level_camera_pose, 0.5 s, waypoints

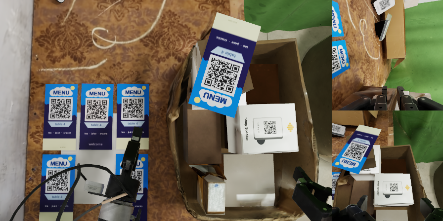R 283 430 -64, -1 87 49, 100 2 -2, 88. L -51 659 3, 22 24 95, 8 -97 22, 19. Camera 859, 4 99 9, 100 -4 0
R571608234499587549600502498088 L487665251522524595508403522019

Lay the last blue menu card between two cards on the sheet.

L520638259571500571500400501019
